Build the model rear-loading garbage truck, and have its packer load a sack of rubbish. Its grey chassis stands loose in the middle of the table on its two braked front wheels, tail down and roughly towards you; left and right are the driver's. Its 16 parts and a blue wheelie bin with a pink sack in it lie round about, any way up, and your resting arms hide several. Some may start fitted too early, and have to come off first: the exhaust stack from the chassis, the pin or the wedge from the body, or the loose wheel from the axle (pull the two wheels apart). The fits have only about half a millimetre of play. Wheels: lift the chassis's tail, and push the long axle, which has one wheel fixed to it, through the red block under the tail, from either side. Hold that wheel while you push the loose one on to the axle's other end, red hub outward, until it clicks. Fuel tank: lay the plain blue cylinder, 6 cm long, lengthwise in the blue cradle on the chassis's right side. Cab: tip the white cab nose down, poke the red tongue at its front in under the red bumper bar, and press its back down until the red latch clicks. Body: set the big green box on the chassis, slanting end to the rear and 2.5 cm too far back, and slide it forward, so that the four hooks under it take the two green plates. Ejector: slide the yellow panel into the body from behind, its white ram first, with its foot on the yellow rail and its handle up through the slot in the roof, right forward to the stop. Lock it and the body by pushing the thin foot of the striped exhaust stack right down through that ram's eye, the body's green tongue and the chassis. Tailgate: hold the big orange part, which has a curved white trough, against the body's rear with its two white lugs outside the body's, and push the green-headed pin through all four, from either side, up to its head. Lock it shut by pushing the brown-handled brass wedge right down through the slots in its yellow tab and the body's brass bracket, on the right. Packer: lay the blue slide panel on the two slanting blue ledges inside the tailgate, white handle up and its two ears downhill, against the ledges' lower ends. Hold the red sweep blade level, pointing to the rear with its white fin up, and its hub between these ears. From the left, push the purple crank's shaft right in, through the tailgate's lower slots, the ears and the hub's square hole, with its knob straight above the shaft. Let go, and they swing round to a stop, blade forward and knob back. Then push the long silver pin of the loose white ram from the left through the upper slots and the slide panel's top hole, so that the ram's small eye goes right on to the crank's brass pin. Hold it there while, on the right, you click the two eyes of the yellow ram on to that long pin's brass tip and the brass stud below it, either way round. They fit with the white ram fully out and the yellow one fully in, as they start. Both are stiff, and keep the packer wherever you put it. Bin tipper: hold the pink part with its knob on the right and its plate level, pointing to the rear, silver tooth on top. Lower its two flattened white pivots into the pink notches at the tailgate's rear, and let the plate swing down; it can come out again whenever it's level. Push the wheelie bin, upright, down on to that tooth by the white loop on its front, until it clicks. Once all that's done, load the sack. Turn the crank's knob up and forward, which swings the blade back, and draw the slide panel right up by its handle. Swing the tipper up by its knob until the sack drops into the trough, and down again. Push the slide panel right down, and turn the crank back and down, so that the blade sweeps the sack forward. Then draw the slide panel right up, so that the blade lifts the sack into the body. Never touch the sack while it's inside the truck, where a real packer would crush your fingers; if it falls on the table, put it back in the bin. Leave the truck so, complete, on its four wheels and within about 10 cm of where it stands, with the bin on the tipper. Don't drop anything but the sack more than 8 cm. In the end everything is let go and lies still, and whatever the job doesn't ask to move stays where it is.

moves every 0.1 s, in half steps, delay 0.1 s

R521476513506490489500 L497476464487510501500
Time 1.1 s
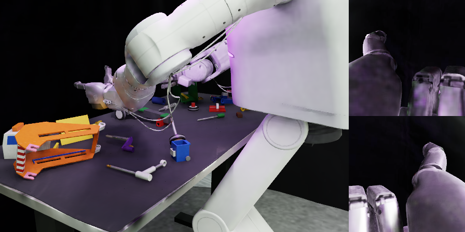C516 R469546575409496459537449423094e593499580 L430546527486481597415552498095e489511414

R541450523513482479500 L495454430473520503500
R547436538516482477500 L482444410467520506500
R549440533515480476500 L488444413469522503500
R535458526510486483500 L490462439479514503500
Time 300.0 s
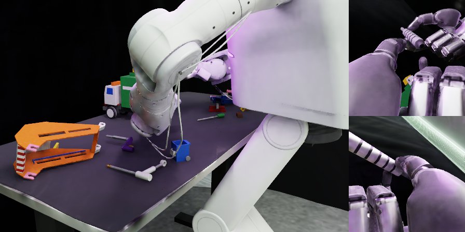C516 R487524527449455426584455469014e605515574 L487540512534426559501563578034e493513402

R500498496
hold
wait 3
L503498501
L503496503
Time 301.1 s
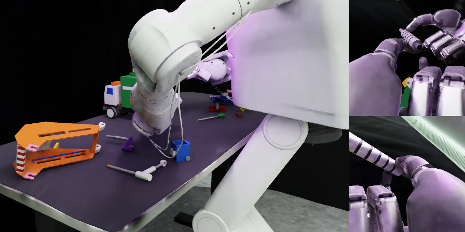C516 R487523526449455427584455470014e605516573 L488539514534426558500562579034e493513403

L504494505
L503494503
L502494504
L500496504
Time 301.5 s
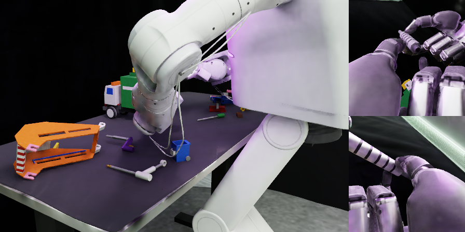C516 R487523526449455427584455470014e605516573 L489538514535426557500561579034e493514403

L502494504e507508497
L502494505e507508497
L503496503
L502494504
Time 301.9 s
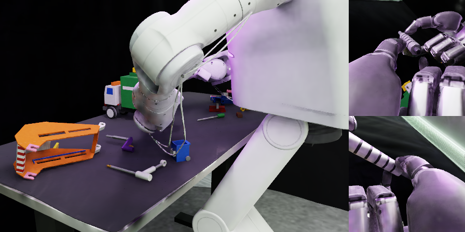C516 R487523526449455427584455470014e605516573 L489537515535426557500561579034e494514403

L502496504
L502494504
L502494504
L500494504
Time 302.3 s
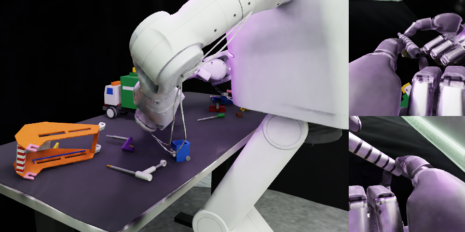C516 R487523526449455427584455470014e605516573 L490536516535426557500561579034e494514403

L502494505
L502494504
hold
hold
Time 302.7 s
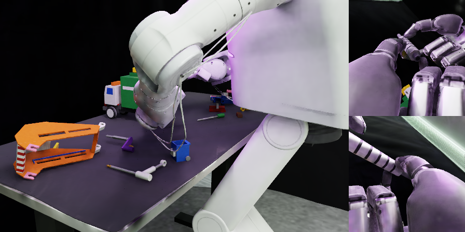C516 R487523526449455427584455470014e605516573 L490535517535426557500561579034e494514403

hold
hold
L500500500501500502464
L500500500501500502464
L500500500500500500486
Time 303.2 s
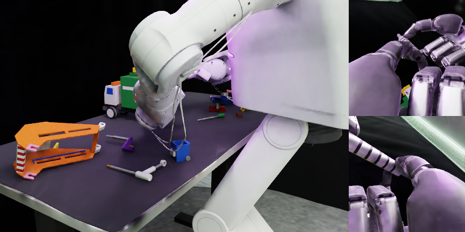C516 R487523526450455426584455470014e605516573 L490535517535426557500561579016e494514403

L500500500500500500486
L500500500500500500486
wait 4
R500500500498500501515
R500500500498500501515
R500500500500500500512
hold
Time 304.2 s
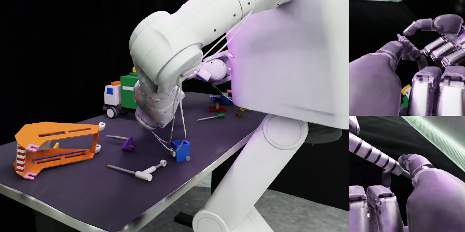C516 R487523526449454427584455470024e605516573 L490535517535426557500561579016e494514403

hold
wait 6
R505504507
R507506510
R507508512
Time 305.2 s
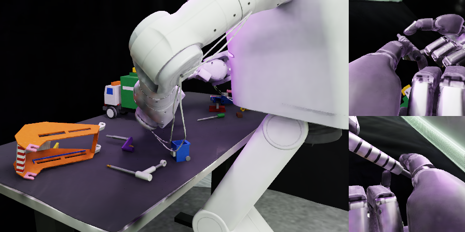C516 R488524527450454427584455470025e606517573 L490535517535426557500561579016e494514403

R507506510
R507506510e516512491
R506504508e517516488
R505508507
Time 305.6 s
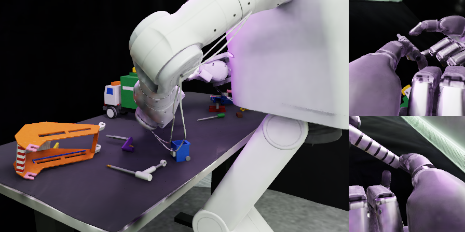C516 R489525529449454427584455470025e608517572 L490535517535426557500561579016e494514403

R505506507
R505504507
R505502507
R504502505e509510491
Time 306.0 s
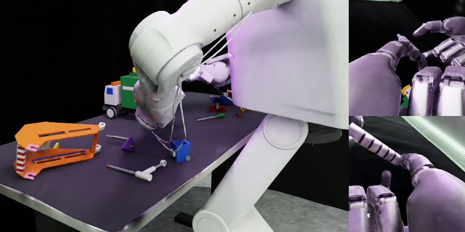C516 R490526531450454427584455470025e609518571 L490535517535426557500561579016e494514403

R502504505e510514489
R504506505
R504504505
R504504505
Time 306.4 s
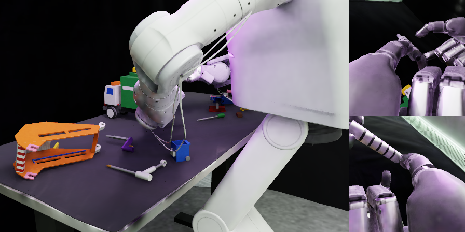C516 R491527532450454427584455470025e611519570 L490535517535426557500561579016e494514403

R502504505
R503502507
R505502507e510512489
R504504505e511514486
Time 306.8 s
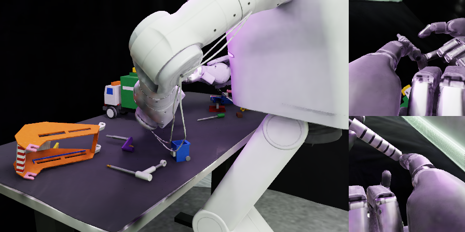C516 R492527533450454427584456470025e611520570 L490535517535426557500561579016e494514403

R503504501
hold
hold
hold
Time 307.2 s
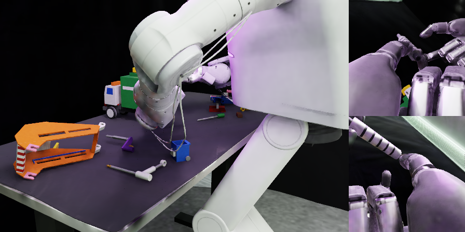C516 R492527533450454427584455470025e613521569 L490535517535426557500561579016e494514402

R501502502504498498500 L500488500500502504490
R501504506505496498500 L500476500501502506490
R500504509507496497500 L498470501501502506490
R500504509509496496500 L498472501499504507490
R501504508507496497500 L498472501499502507490
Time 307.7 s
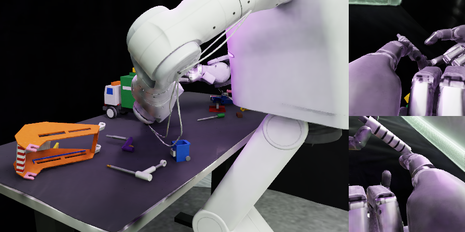C516 R492528535451459423584455470025e613519570 L490530517540428556499561579016e493511401

R501506508507496495500 L500472500500502504490
R501506506508496494500 L500472500500502504490
R501504506509496496500 L497472499499502507490
R501504508507494497500 L498472501500502509490
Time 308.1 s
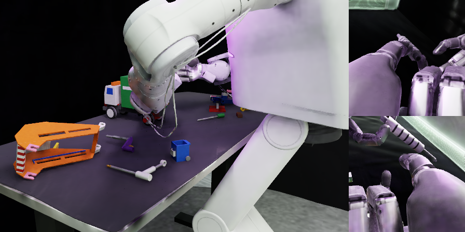C516 R492529536452464420584454470025e613517572 L490524517544430556498562579016e491508399

R500506509507494497500 L499472503500502509490
R500506509509496496500 L501472502500504509490
R500504509509496496500 L501472502500504509490
R502504510508494494500 L501472502500504509490
